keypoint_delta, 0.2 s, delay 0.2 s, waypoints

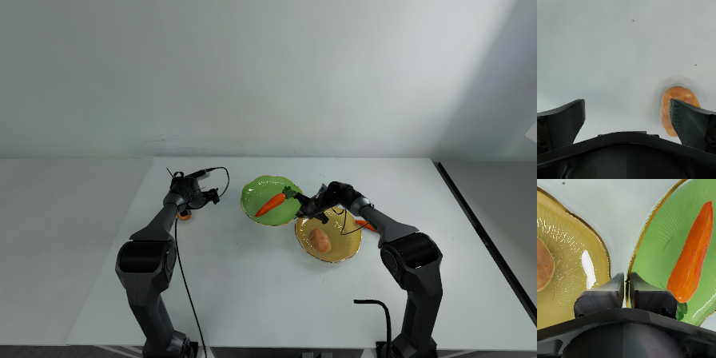R 108 755 511, -45 86 24, -74 -51 44, 6. L -256 743 540, -3 94 35, -91 12 -39, 91. Camera 851, -1 74 67, 100 1 0

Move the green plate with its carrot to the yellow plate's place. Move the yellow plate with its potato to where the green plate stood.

R444531524496497506504503501 L437513510476493490479506508
